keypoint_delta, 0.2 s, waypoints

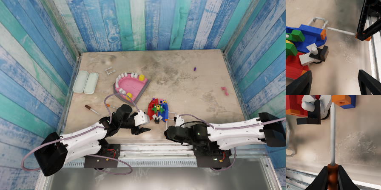R 114 865 255, -45 82 35, 84 52 -12, 12. L 7 835 297, 83 55 13, 16 -1 -99, 59. Camera 924, -2 86 50, 100 2 0

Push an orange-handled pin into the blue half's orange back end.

R497508501503501499494496501 L500500500501500495500500504
